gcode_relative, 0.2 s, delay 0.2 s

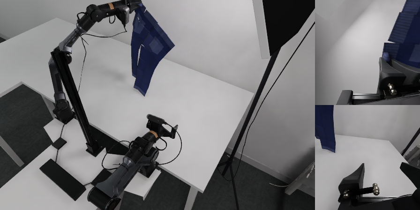R 179 -289 144, 94 2 -33, 5 -99 11, 100. L 436 53 571, 88 -47 3, 19 29 -94, 12. Camera -423 -622 1002, 58 37 -73, 55 -83 1

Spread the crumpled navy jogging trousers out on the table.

T2 G91 G1 X0.0 Y0.0 Z0.0 A0.0 B0.0 C0.0 S0.0
